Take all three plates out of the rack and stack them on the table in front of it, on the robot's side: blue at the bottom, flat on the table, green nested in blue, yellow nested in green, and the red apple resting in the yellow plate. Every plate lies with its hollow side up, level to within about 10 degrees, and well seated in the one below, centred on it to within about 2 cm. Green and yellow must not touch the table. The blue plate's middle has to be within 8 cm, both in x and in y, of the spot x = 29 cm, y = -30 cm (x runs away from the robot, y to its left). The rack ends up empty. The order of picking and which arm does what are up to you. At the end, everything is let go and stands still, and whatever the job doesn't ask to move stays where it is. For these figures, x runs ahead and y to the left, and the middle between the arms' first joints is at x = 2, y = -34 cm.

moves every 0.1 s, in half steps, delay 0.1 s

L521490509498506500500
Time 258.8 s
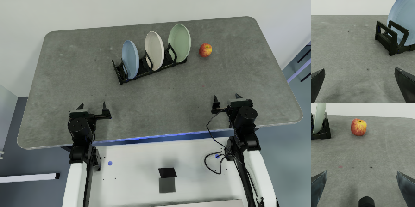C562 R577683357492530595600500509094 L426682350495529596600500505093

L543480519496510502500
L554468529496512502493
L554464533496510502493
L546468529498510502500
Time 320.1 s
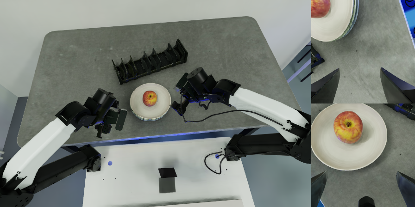C562 R520671348450580533557502582093 L453672331511589543468545417054

done
